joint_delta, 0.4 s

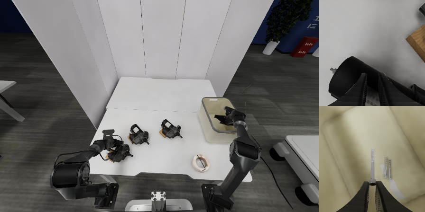R joints -18 113 -94 5 49 2, 473 -453 177, 45 -7 -89, -38 -92 -11, 7. L joints 6 82 -30 -5 13 3, 296 344 95, 49 7 -87, 13 -99 0, 13. Camera -99 9 913, 69 3 -72, 5 -100 2

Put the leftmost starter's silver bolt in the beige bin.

R486643474445469492493 L504506503491512510499
